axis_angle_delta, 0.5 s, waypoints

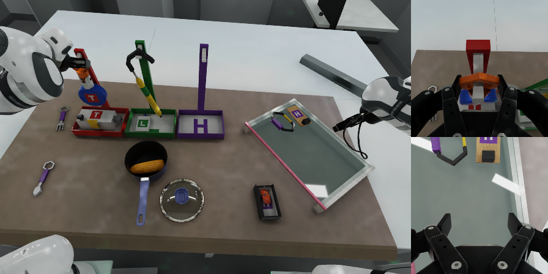R 538 -548 217, 27 15 -95, 45 -89 -1, 80. L 669 472 318, 71 1 -70, 2 -100 0, 59. Camera 5 0 851, 57 -2 -82, 4 -100 5

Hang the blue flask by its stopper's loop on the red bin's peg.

right position: -0.9 -1.5 -0.4; rotation: -0.49 0.76 -0.42 3.3; gripper: 8.0
left rotation: 0.45 -0.56 -0.70 0.1; gripper: 1.8
